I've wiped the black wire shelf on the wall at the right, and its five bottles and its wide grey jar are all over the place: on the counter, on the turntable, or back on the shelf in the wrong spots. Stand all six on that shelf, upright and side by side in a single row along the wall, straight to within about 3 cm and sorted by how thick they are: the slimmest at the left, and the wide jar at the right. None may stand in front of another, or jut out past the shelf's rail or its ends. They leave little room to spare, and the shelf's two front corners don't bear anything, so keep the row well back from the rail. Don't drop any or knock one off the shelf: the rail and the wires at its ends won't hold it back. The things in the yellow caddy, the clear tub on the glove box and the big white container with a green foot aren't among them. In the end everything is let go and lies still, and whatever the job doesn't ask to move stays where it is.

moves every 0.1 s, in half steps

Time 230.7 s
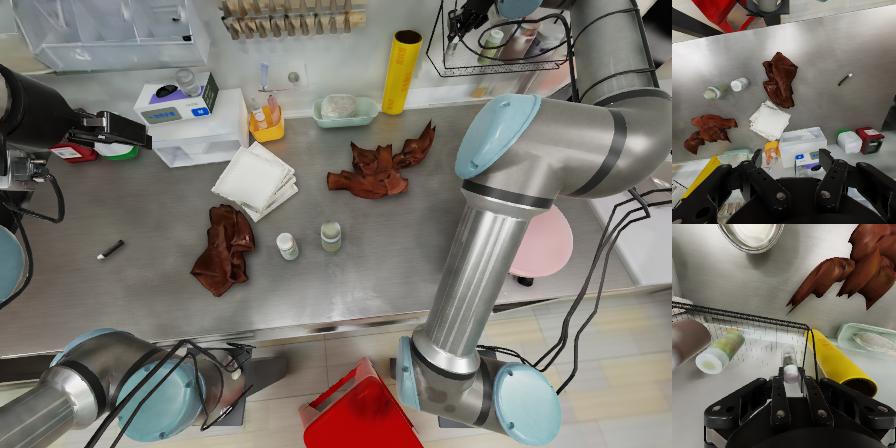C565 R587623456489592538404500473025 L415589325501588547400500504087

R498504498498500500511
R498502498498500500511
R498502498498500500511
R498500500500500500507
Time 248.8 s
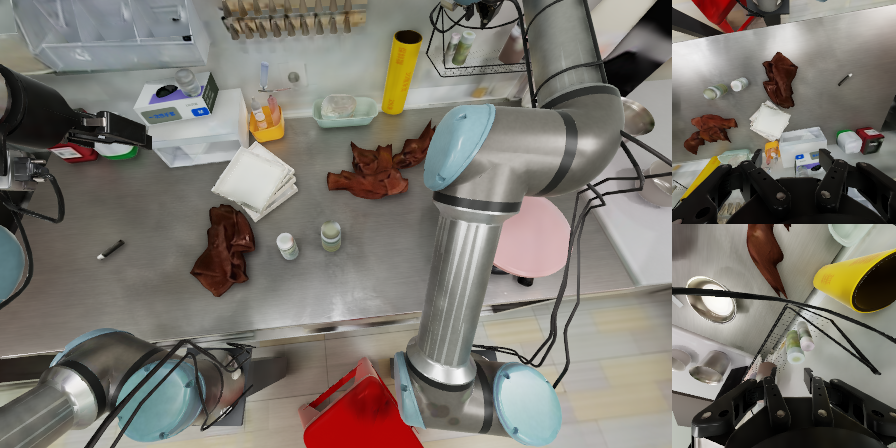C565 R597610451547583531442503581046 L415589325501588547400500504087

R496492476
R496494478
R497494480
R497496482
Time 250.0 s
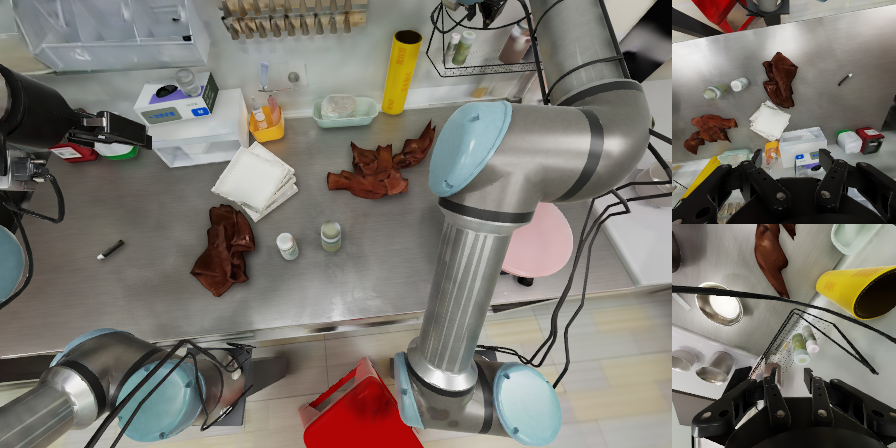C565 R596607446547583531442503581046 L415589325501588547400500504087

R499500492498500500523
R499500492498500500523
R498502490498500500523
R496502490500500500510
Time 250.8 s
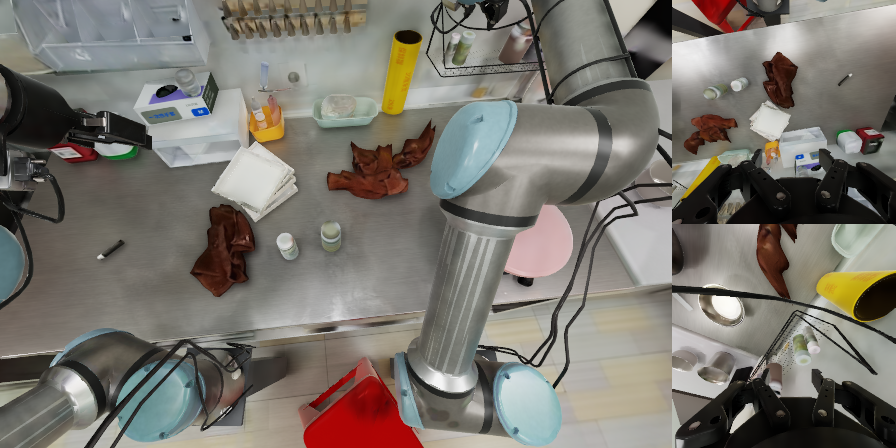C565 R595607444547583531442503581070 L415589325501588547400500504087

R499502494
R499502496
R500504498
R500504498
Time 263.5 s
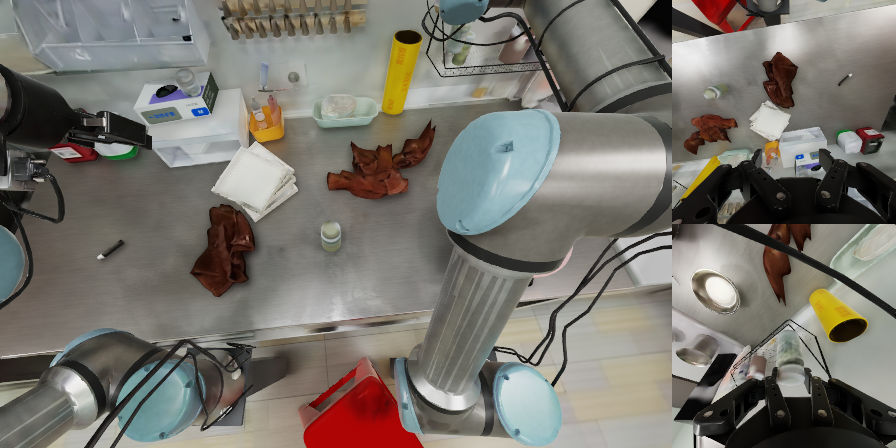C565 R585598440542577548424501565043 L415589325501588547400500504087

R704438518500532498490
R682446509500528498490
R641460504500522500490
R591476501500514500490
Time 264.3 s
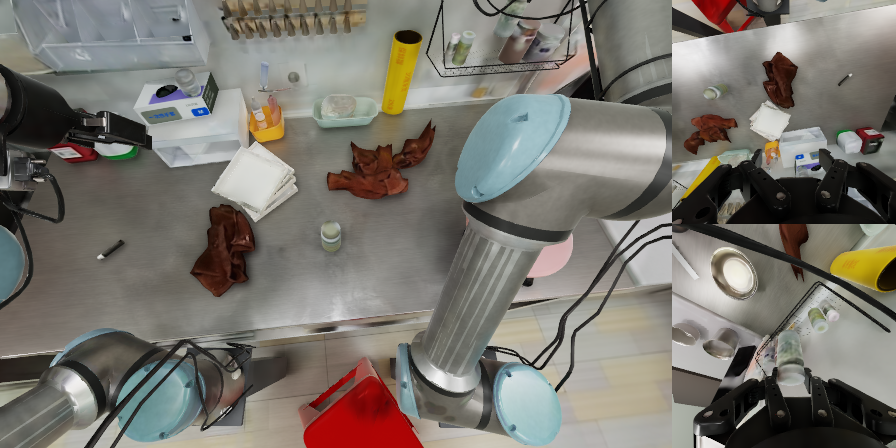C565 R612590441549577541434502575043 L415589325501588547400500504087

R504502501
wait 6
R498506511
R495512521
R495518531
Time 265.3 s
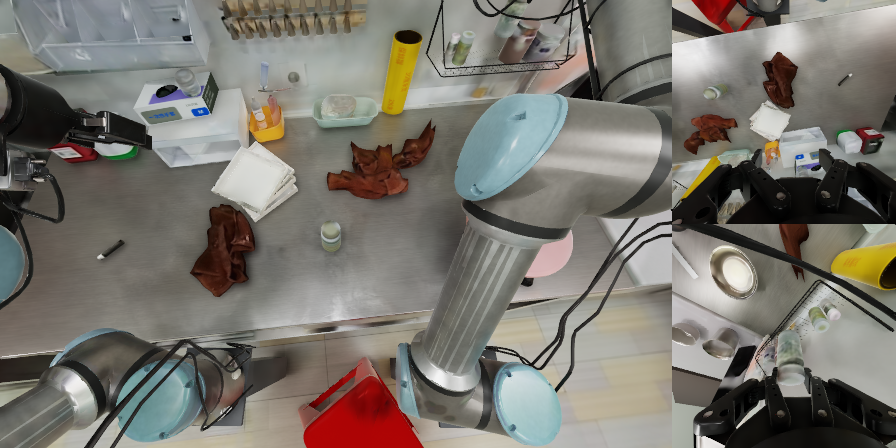C565 R613591442550577541434502575043 L415589325501588547400500504087

R492522536
R493524540
R493524540
R492528538
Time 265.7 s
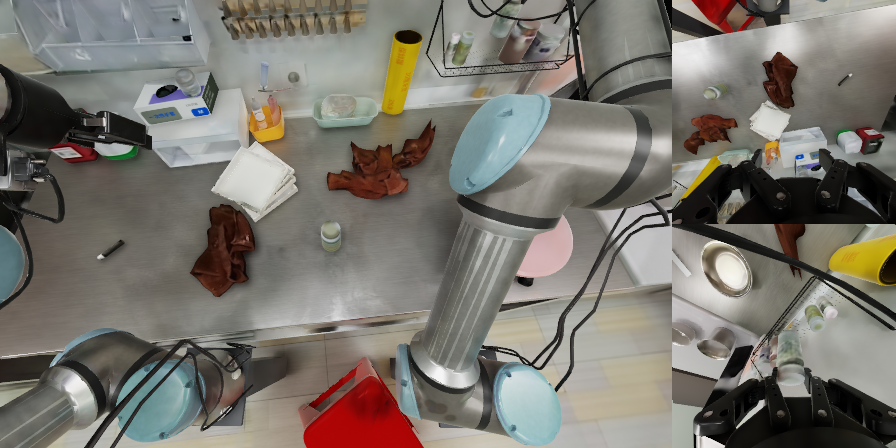C565 R612593447550576541434502575043 L415589325501588547400500504087

R494530536
R494534534
R494536534
R494536534
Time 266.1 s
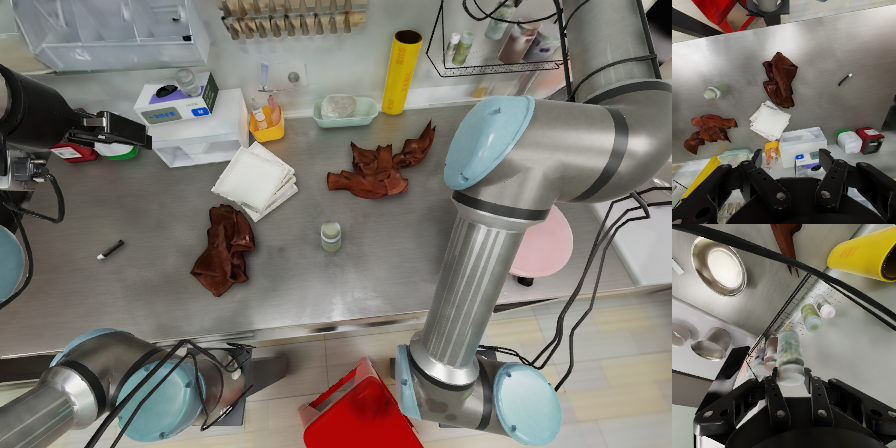C565 R612597451549577541434502575043 L415589325501588547400500504087

R495532529
R495534527
R496538523
R495540521
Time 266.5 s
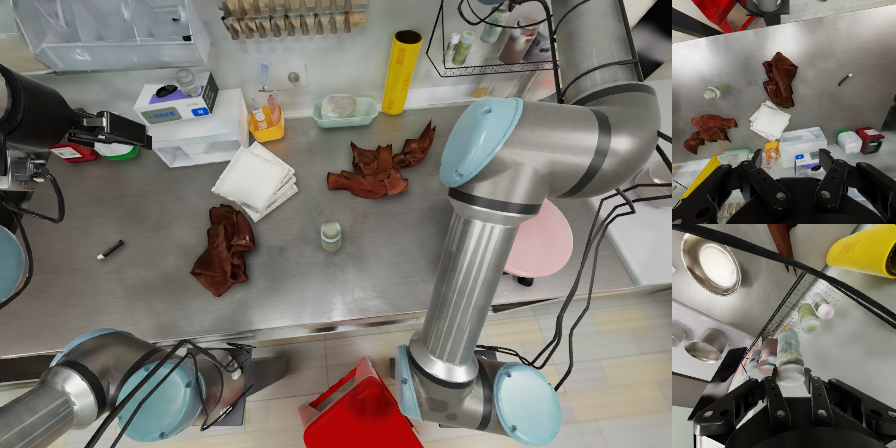C565 R611601454549577541434502575043 L415589325501588547400500504087

R495542521
R495544521
R495542519
R496542515
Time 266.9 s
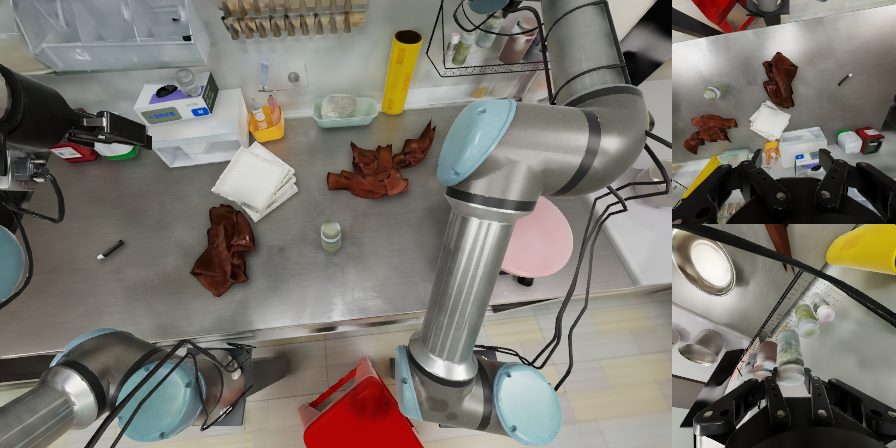C565 R611606457549576541434502575043 L415589325501588547400500504087

R496544511
R497548509
R497550507
R497552507
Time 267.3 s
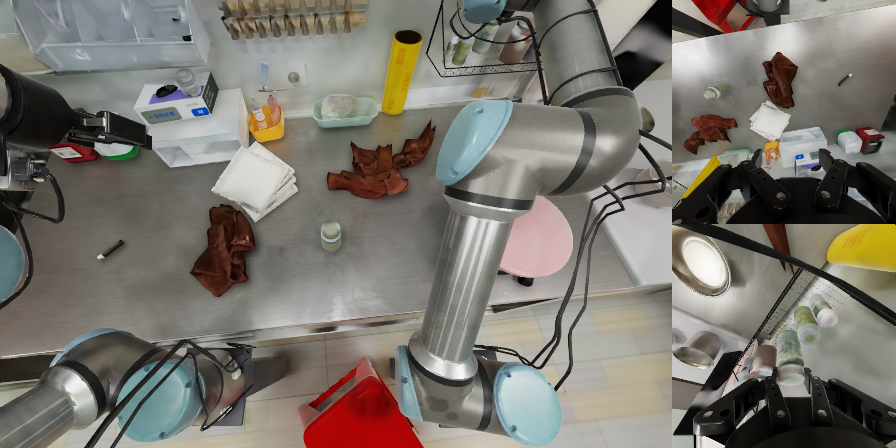C565 R611612458550576541434502575043 L415589325501588547400500504087

R497552505
R497542505
R496534503
R498528500
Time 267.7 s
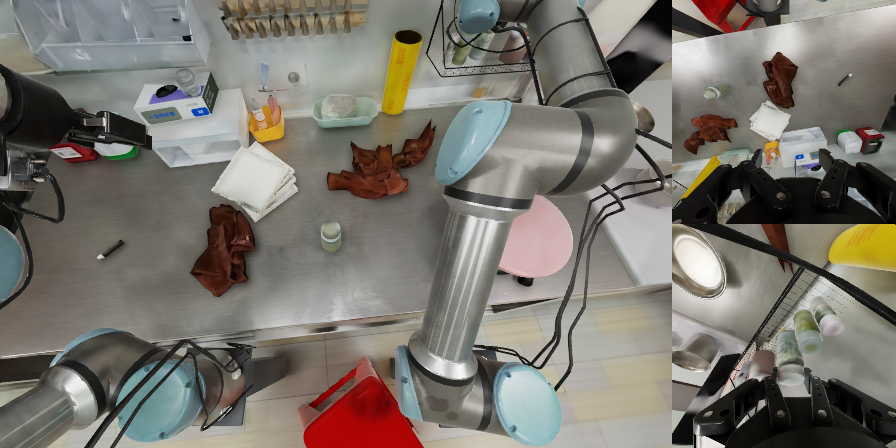C565 R611616459550576541434502575043 L415589325501588547400500504087

R498524500
R498524500
R498520500
R498518500
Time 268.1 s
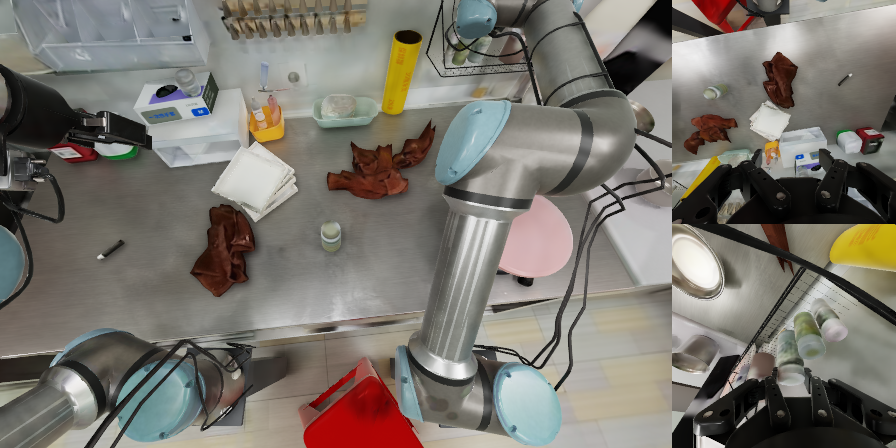C565 R611619459550576541434502575043 L415589325501588547400500504087

R498514498
R498510498
R498506498498500500514
R498504498498500500510
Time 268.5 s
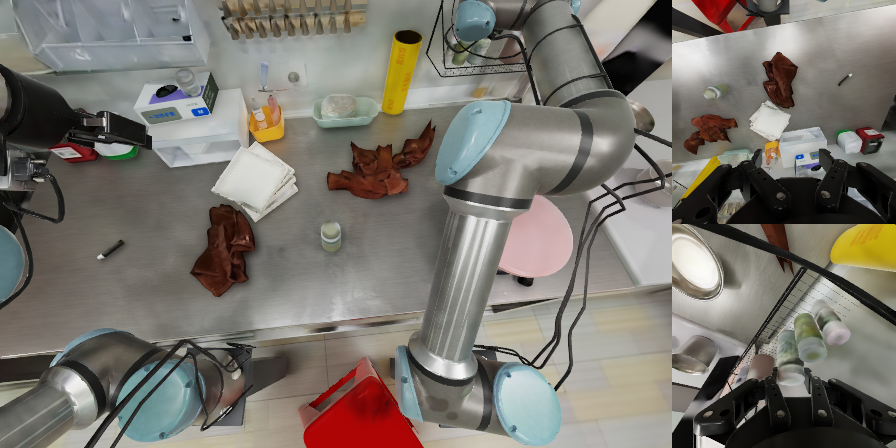C565 R611620459550576541434502575043 L415589325501588547400500504087

R498502498498500500510
R498502498498500500510
R498502500500500500509
hold
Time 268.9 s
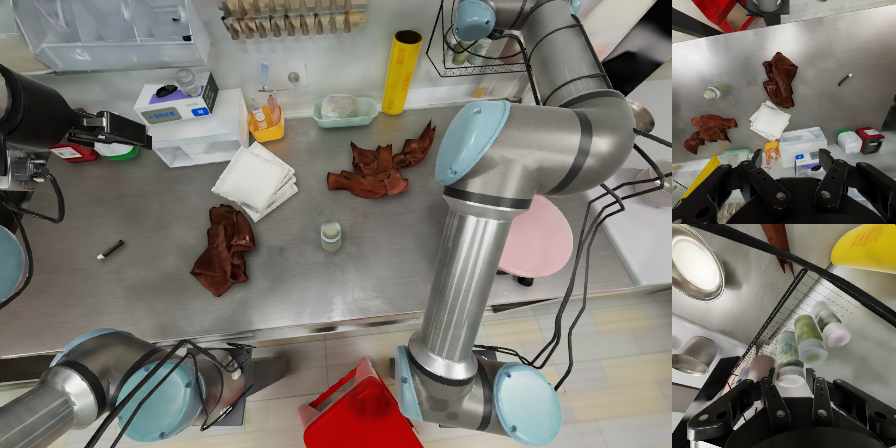C565 R610620458549577541434502575053 L415589325501588547400500504087

hold
hold
hold
hold
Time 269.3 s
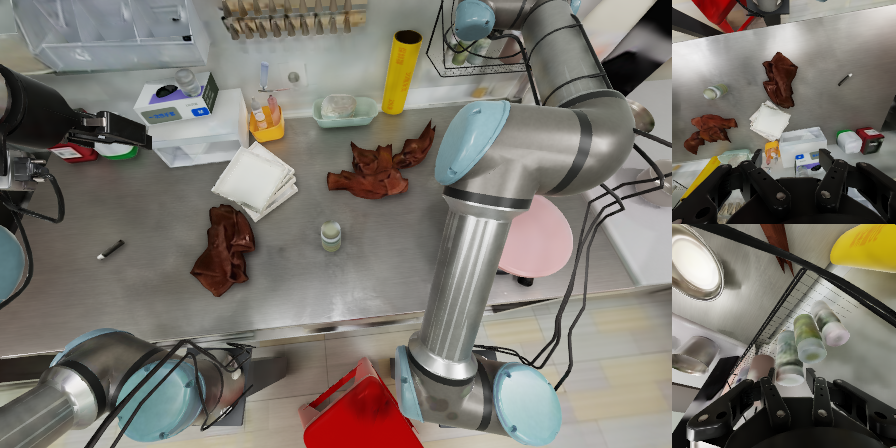C565 R610620459550577541434502575053 L415589325501588547400500504087

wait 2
R500488500
R500476500
R500464500
R500458500
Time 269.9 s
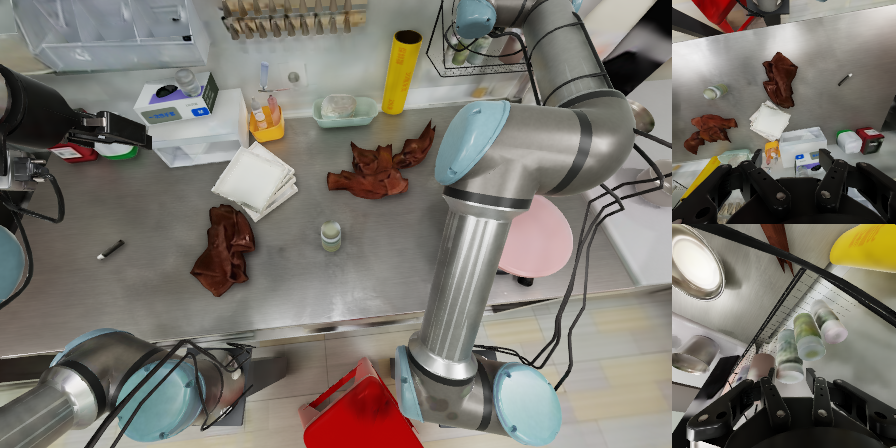C565 R610618459550577541434502575053 L415589325501588547400500504087

R503456493
R506458487
R509456480
R510454478
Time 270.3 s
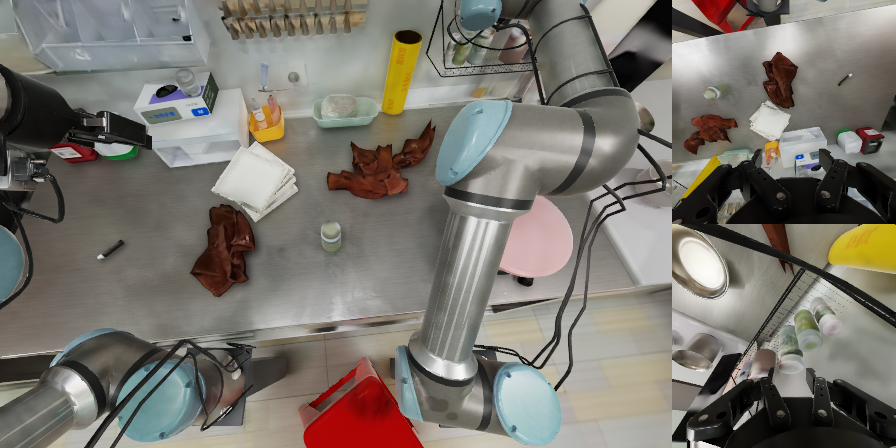C565 R611614458550577541434502575053 L415589325501588547400500504087

R512464476
R512474474
R514480473
R512484474
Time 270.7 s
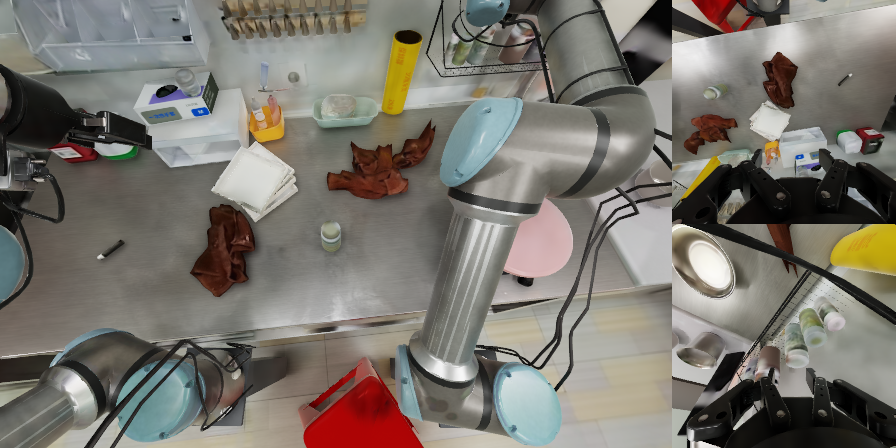C565 R612611455550577541434502575053 L415589325501588547400500504087

R512486476
R510486478
R511488480
R509488482
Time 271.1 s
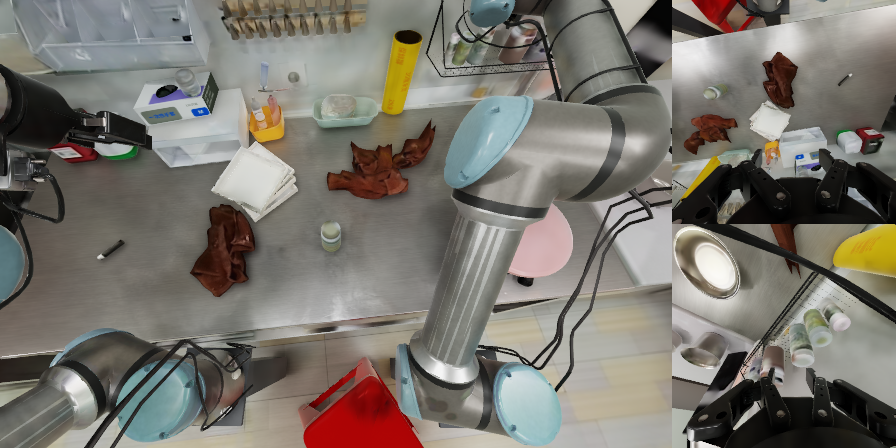C565 R613610452550577541434502575053 L415589325501588547400500504087

R509490482
R508490485
R508492486
R506492487
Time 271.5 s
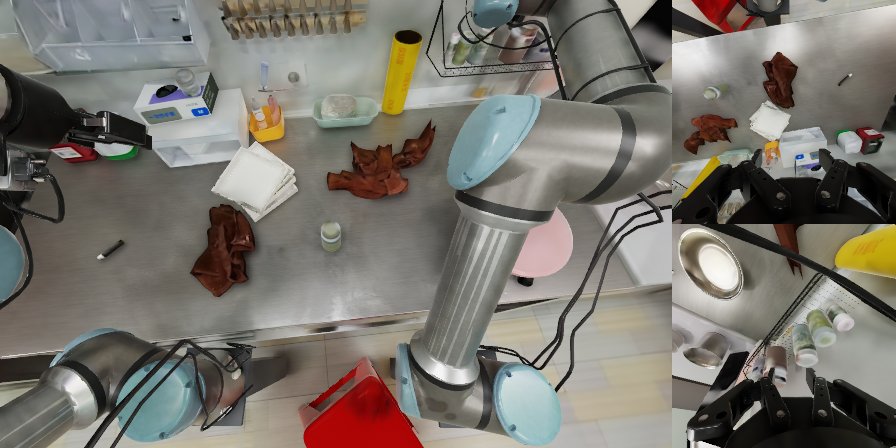C565 R614609450550577541434502575053 L415589325501588547400500504087

R506492489
R506492489
R505492491
R505492493
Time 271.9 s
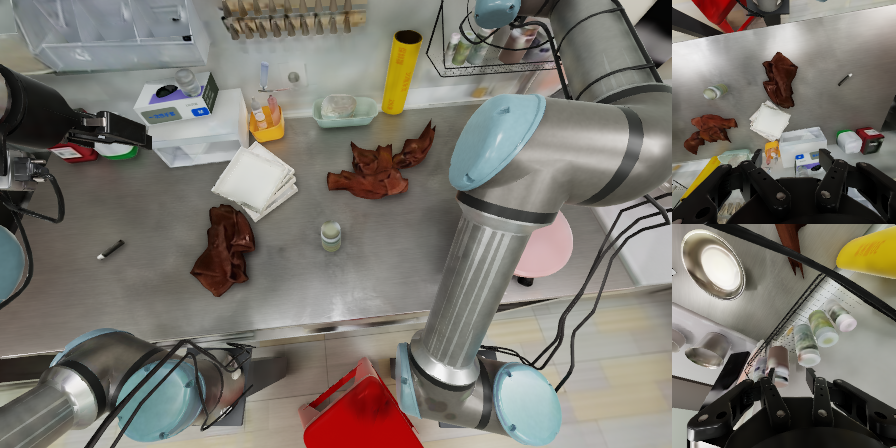C565 R614609449550577541434502575053 L415589325501588547400500504087

R505492493500500500522
R505492493500500500522
R505494493500500500522
R503494493500500500522
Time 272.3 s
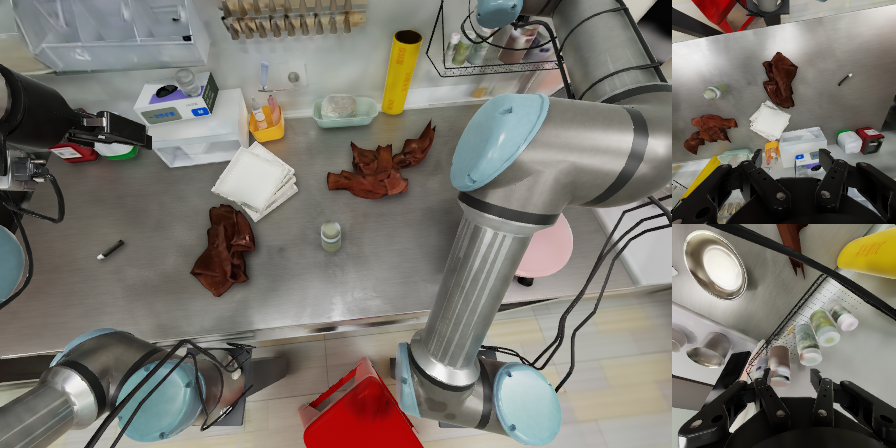C565 R615608448550577541434502575071 L415589325501588547400500504087

R503496493500500500509
R503496493
R503496491
R503496491
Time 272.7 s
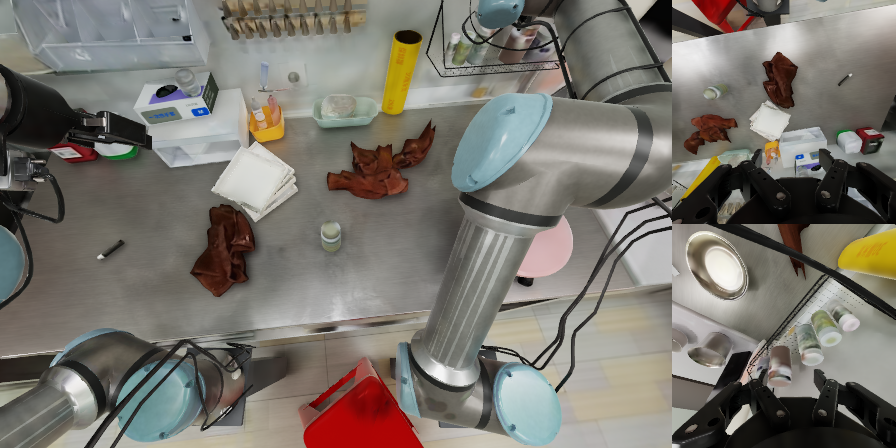C565 R615608447550577541434502575076 L415589325501588547400500504087

R503496493
R503496495
R502496498
hold
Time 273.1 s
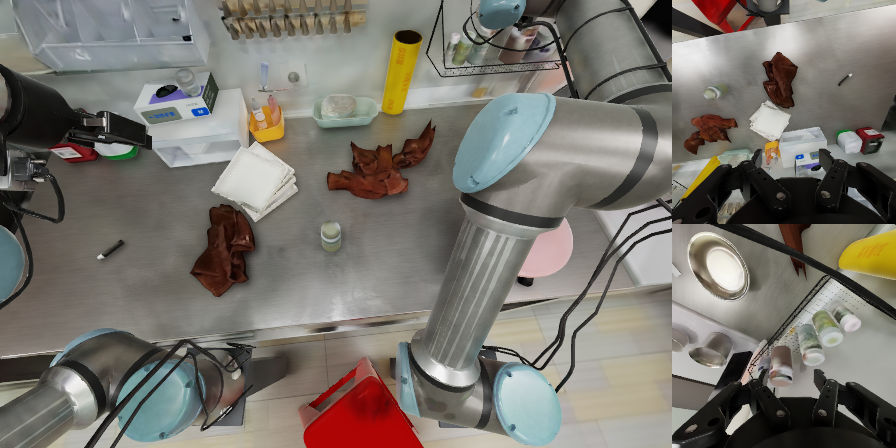C565 R616608446550577541434502575076 L415589325501588547400500504087

hold
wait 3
R488502500
R457510495500498500500
R407522488500494500500
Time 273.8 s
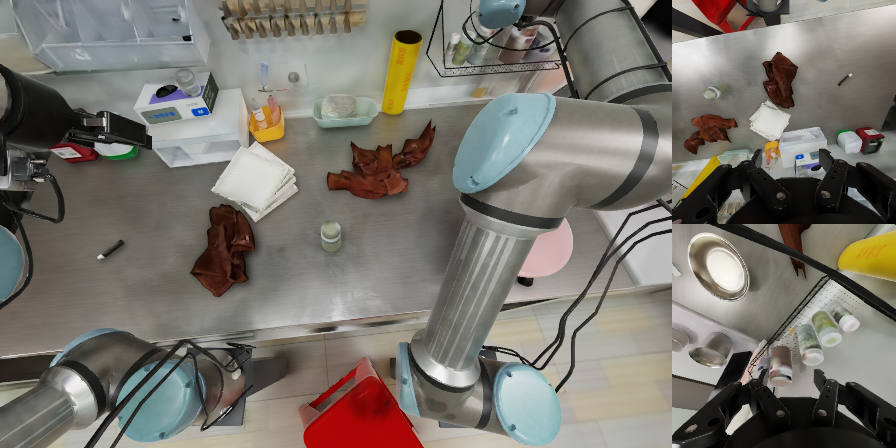C565 R614608446549577541434502575076 L415589325501588547400500504087

R343538472500490500500
R283554452500486500500
R227568425500482500500
R275558433500486500500
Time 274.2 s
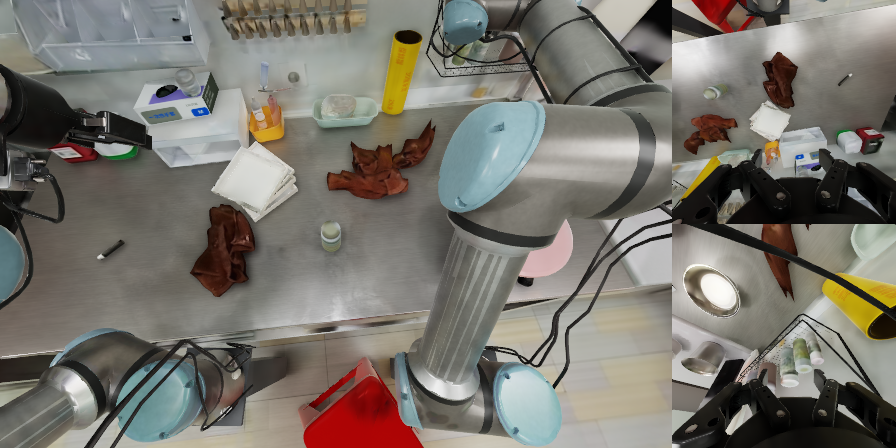C565 R591613442547577543430502572076 L415589325501588547400500504087

R246568403502482500500
R314550422502488500500
R276564386502484500500
R242578343502480500500
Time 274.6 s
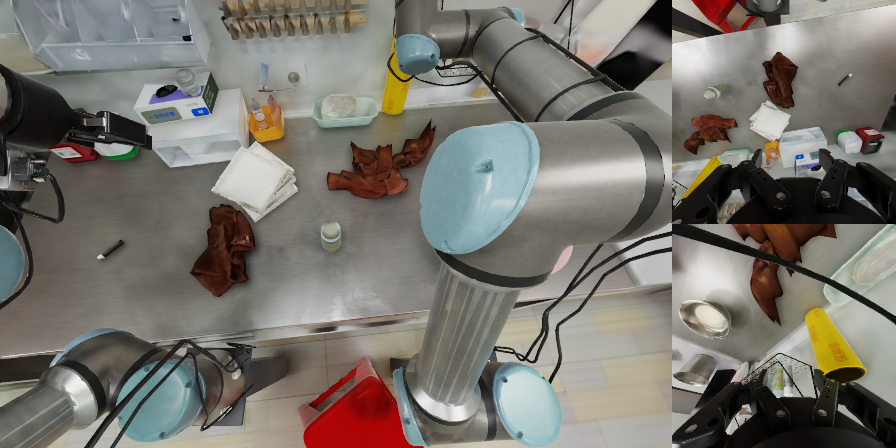C565 R564620431544577547426502567076 L415589325501588547400500504087

R286566364502484500500
R260578320502480498500
R328558359502484498500
R306572314504480497500
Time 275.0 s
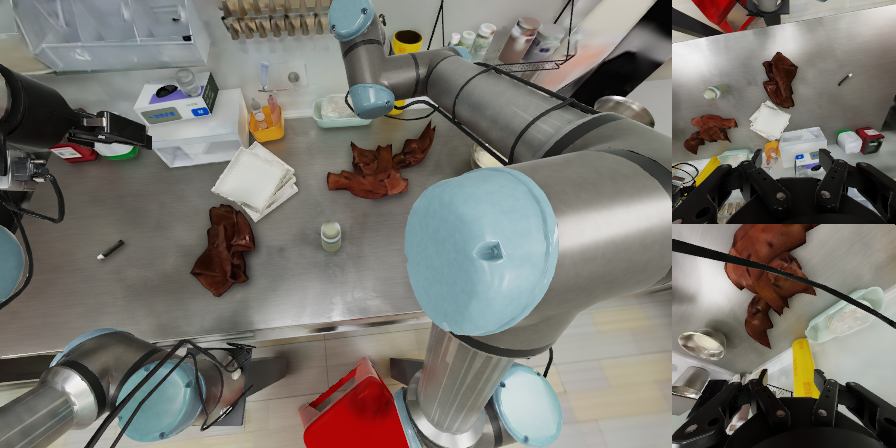C565 R537629412541576550421502561076 L415589325501588547400500504087

R357554354502484498500
R334568303504480497500
R378552346504486499500
R363566294504482499500
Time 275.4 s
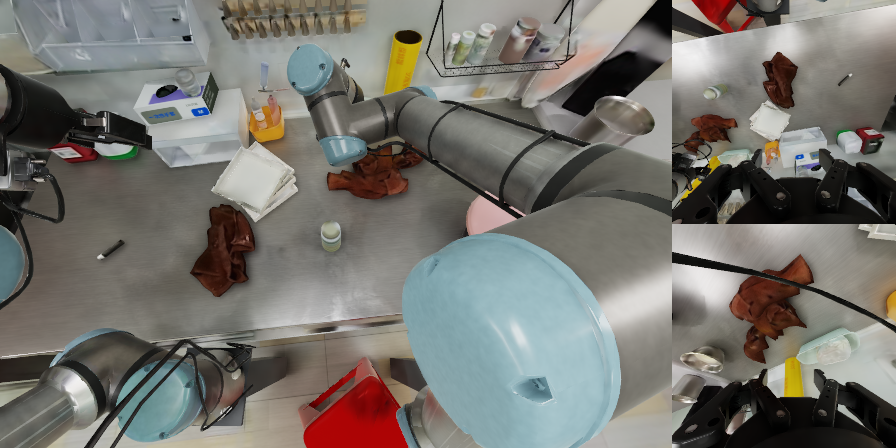C565 R518636392538575554416502555076 L415589325501588547400500504087

R365576253506478499500
R394564293504482499500
R401570263506480499500
R419572252506478499500
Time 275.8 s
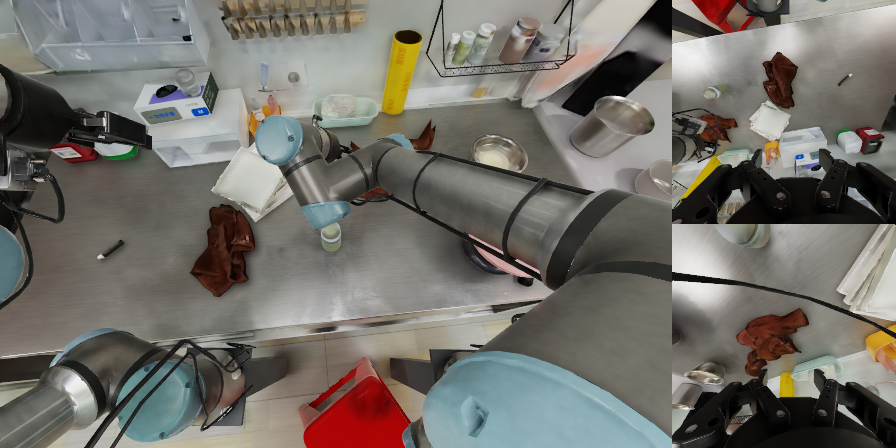C565 R503644365533574559412501548076 L415589325501588547400500504087

R442556303506482499500
R457558294506482499500
R472554300506482499500
R483552306506482499500
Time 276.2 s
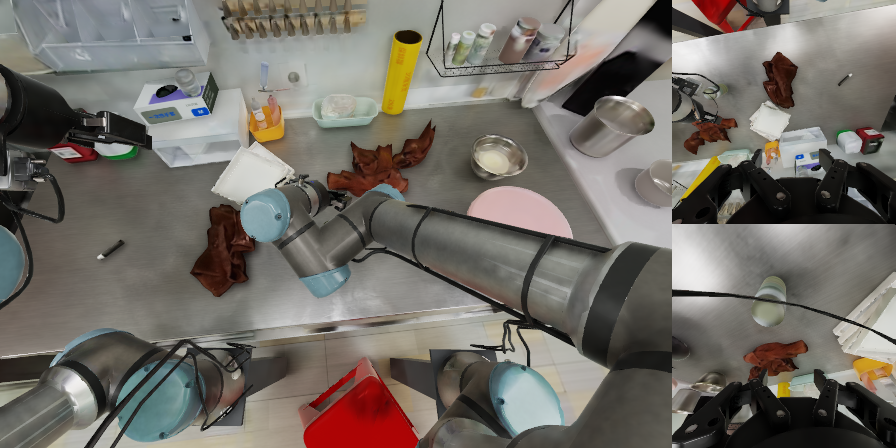C565 R497651340529572563409501541076 L415589325501588547400500504087

R493546329506484499500
R500536368504488499500
R504524414504492499500
R504514451
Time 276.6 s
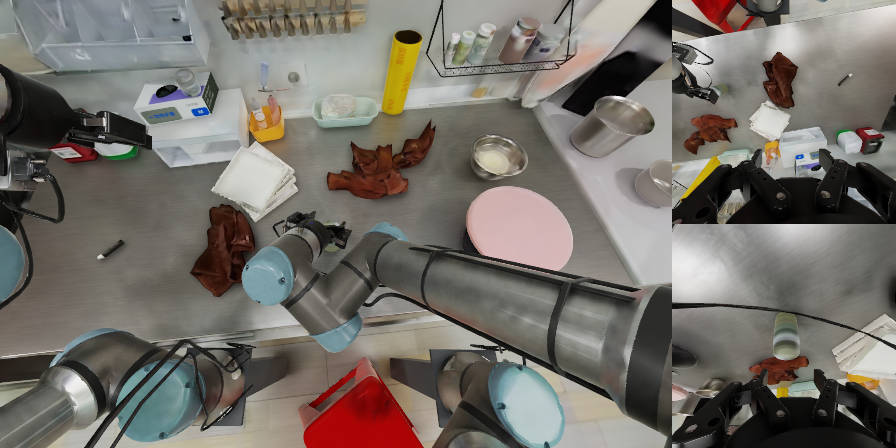C565 R496656323525571566407500536076 L415589325501588547400500504087

R502508473
R502504487
R501502494
hold
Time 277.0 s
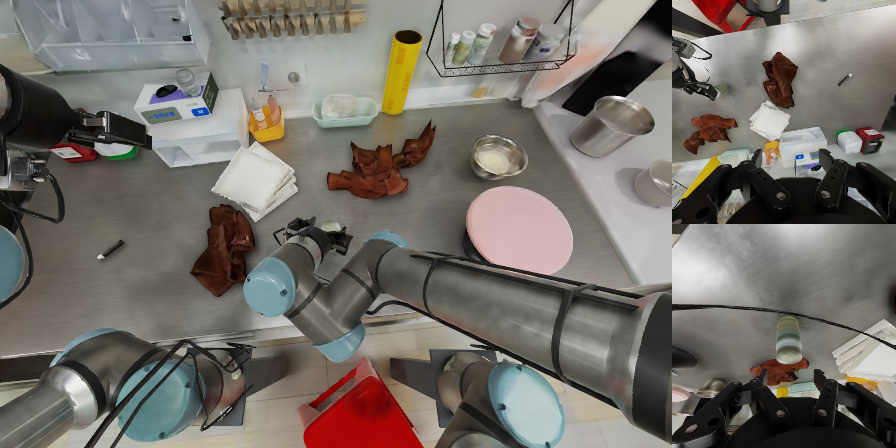C565 R497657320525571566406500535076 L415589325501588547400500504087

hold
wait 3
R504508510
R505518517
R505518517
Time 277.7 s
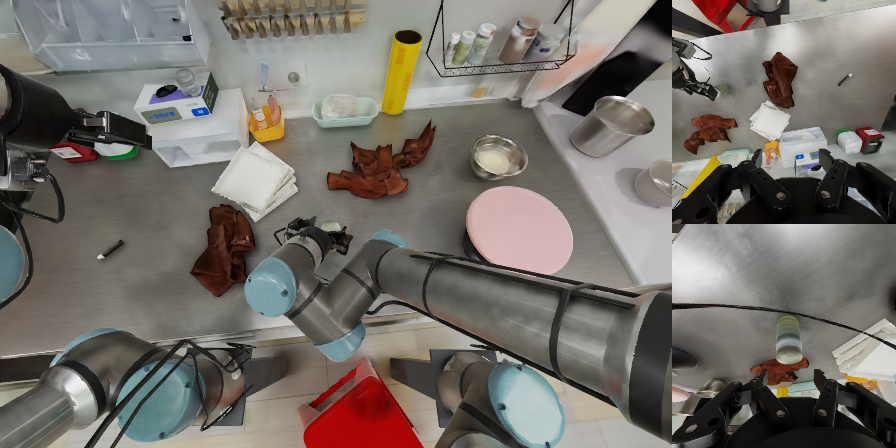C565 R497657321525570567406500535076 L415589325501588547400500504087

R507528515
R506536511
R504534510
R503540506
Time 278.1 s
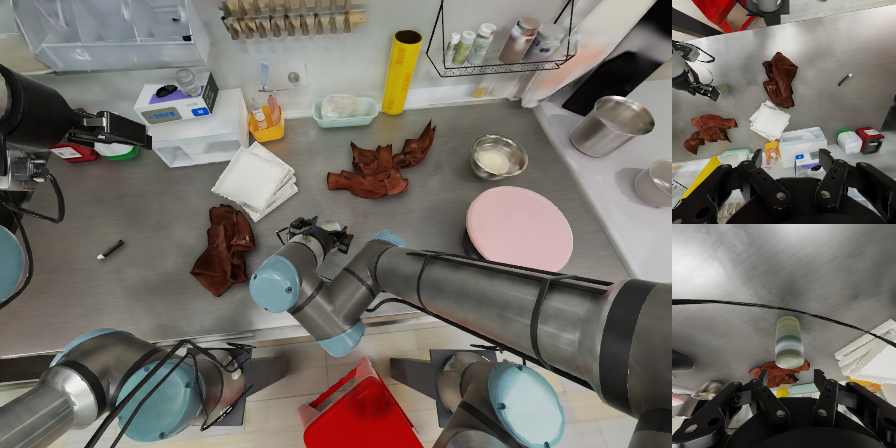C565 R497661322525570567406500535076 L415589325501588547400500504087

R503542504
R502540502
R502536500498500500495
R500530500498500500495
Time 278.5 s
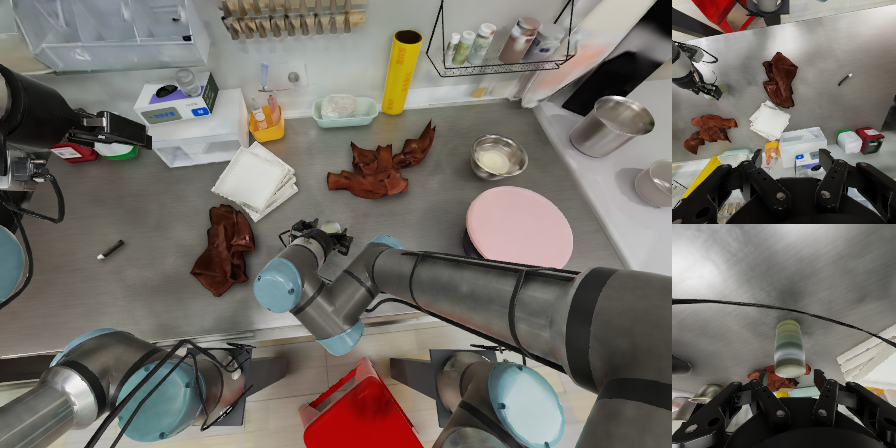C565 R498665323525570567406500535076 L415589325501588547400500504087

R500524500498500500489
R500518500500500500489
R500514500500500500489
R502510500500500500489
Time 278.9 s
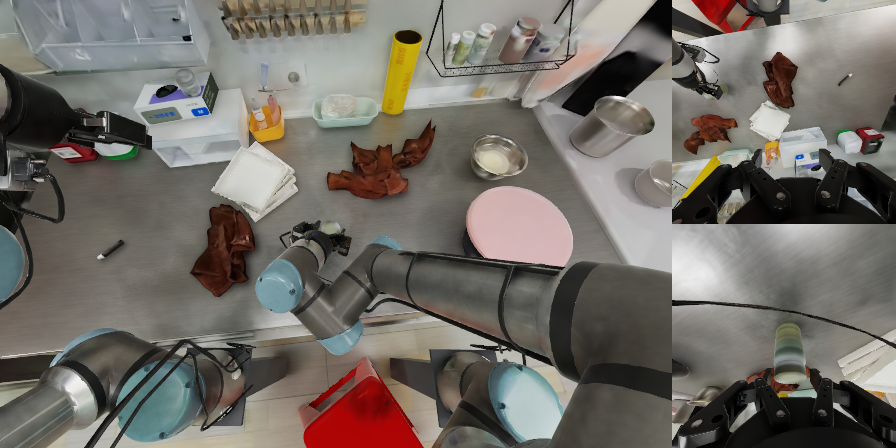C565 R498667323525571566406500535065 L415589325501588547400500504087

R502506500500500500460
R502504500500500498460
R502502500500500498460
R500502500500500498460
